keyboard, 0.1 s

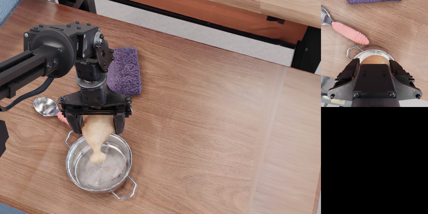R -90 545 312, 0 99 -16, 100 -1 -1, 51. Camera 620, 0 85 53, 100 0 0

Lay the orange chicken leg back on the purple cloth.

> w12 i1 x41
